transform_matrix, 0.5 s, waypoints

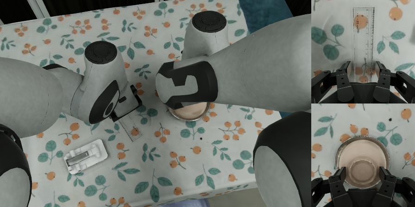R 493 -209 75, -1 0 -100, -62 78 1, 63. L 501 16 19, 0 0 -100, -40 92 0, 48. Camera 132 -35 866, 40 -7 -91, -18 -98 0
right matrix: -0.784 -0.621 -0.006 0.493 -0.621 0.784 0.002 -0.209 0.003 0.005 -1.000 0.075; gripper: 0.063
left matrix: -0.917 -0.399 0.003 0.501 -0.399 0.917 -0.003 0.016 -0.001 -0.004 -1.000 0.019; gripper: 0.048

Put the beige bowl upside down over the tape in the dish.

right matrix: -0.785 -0.620 -0.005 0.493 -0.620 0.785 0.001 -0.209 0.004 0.004 -1.000 0.075; gripper: 0.080
left matrix: -0.917 -0.398 0.001 0.499 -0.398 0.917 -0.002 0.017 0.000 -0.002 -1.000 0.019; gripper: 0.008
